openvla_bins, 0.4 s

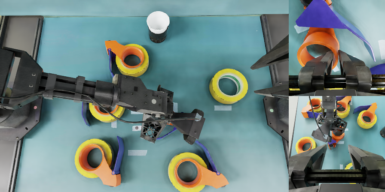R 214 -32 360, -70 19 69, 1 -96 29, 43. L 37 75 638, 3 28 96, -38 89 -25, 6. Camera 679, -4 -28 -96

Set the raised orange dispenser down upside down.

128 128 127 128 128 128 180 129 130 135 128 126 128 0
